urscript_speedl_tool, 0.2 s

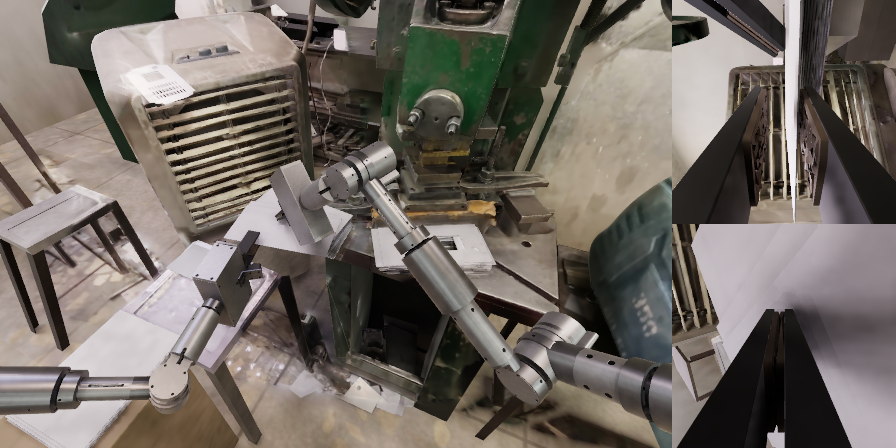R -122 467 551, -44 70 57, 42 72 -56, 0. L -178 480 484, 24 -3 97, -1 100 3, 15. Base. Head 0 42. Camera 544, 0 67 74, 100 0 0

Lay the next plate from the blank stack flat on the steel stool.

speedl(in_tool([0.004, -0.002, 0.002, 0.00, 0.00, 0.00]), a=5) # right
rq_move(255) # right
speedl(in_tool([-0.002, -0.001, 0.006, -0.01, 0.00, -0.01]), a=5) # left
rq_move(209) # left
set_base([0.000, 0.000, 0.00])
set_head([0.00, 0.00])
